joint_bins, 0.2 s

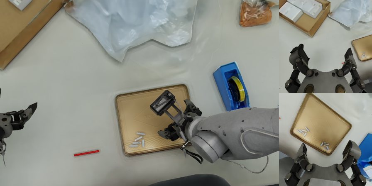R joints -132 73 115 -127 54 23 -6, 367 -91 97, 40 28 -87, 57 -82 1, 121. L joints 81 -52 -111 -125 37 -5 -75, 457 340 262, 78 -22 -59, -28 -96 -1, 121. Camera 192 43 1201, 24 -4 -97, -16 -99 0

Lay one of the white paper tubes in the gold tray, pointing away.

124 134 128 128 133 128 122 255 128 128 128 128 128 128 128 255
